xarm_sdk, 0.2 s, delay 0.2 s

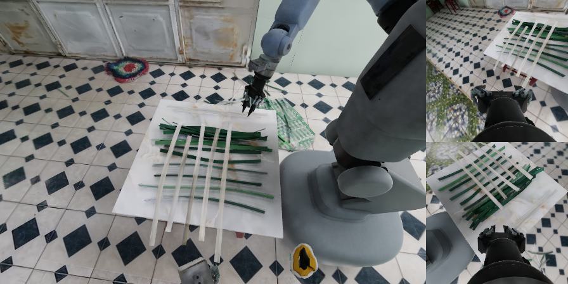R 383 -200 75, 22 22 -95, 75 -66 2, 30. L 532 434 152, 39 -28 -87, -82 -53 -20, 103. Camera 448 457 722, 7 -59 -80, -99 -13 0
right.set_servo_cartesian([383.3, -200.1, 74.6, 178.8, -18.4, 48.9])
right.set_gripper_position(247)
left.set_servo_cartesian([531.7, 434.2, 151.8, -167.2, -26.2, -62.8])
left.set_gripper_position(846)

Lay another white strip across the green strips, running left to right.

right.set_servo_cartesian([324.6, -236.7, 57.6, 179.4, -19.2, 22.1])
right.set_gripper_position(249)
left.set_servo_cartesian([531.7, 434.3, 151.8, -167.3, -26.3, -62.8])
left.set_gripper_position(850)
